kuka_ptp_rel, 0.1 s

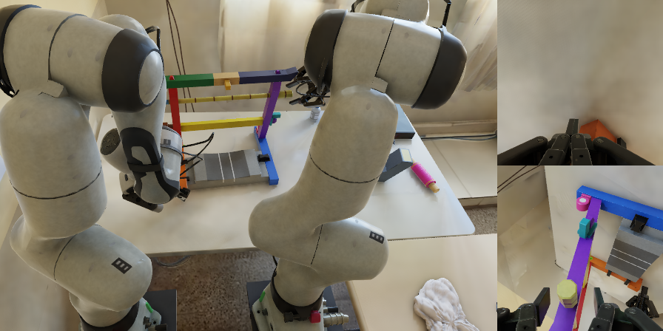R joints -24 7 -6 -121 55 106 15, 547 -286 273, 27 73 -62, -87 -10 -48, 53. L joints -34 8 12 -156 -106 161 -65, 359 59 31, 20 -39 -90, 58 79 -21, 0. Camera -317 -1 922, 66 -13 -74, -12 -99 7

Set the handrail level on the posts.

R: PTP_REL {A1 0.05, A2 0.00, A3 0.11, A4 -0.10, A5 0.11, A6 0.18, A7 0.00}
R: GRIP(52.2)
L: PTP_REL {A1 0.00, A2 0.17, A3 0.10, A4 0.24, A5 0.26, A6 -0.06, A7 -0.21}
L: GRIP(0.3)
